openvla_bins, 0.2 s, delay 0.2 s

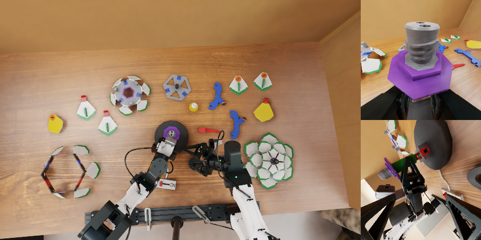R 42 146 980, -88 -15 44, 24 67 70, 96. L -36 64 1024, 36 -80 47, 92 39 -4, 30. Camera 1115, 1 -12 -99

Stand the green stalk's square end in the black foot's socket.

128 128 128 128 128 128 254 128 128 132 130 130 128 73
